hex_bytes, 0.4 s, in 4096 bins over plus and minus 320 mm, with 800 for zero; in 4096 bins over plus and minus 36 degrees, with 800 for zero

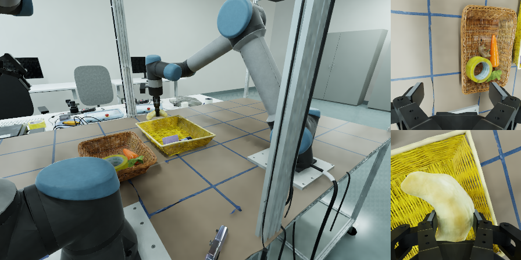R -215 306 1022, -3 98 17, -20 -18 96, 44. L -538 113 541, 30 93 20, 77 -36 53, 85. Camera 440, 0 38 93, 100 0 0

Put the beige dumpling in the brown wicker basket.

81C7EF8008138127ABF46800800800800800800004
